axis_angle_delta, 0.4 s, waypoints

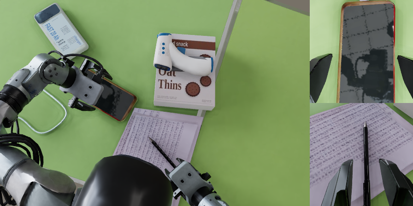R 133 -49 48, 36 68 -65, 88 -47 -1, 30. L 236 185 27, 4 -59 -81, -97 16 -17, 81. Camera 118 -6 966, 15 6 -99, 36 -93 0

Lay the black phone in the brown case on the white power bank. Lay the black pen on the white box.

right position: 0.5 0.4 -3.4; rotation: -0.99 0.05 -0.11 1.9; gripper: 2.0
left position: 0.6 0.1 -1.5; rotation: 0.22 0.98 0.03 9.5; gripper: 8.2
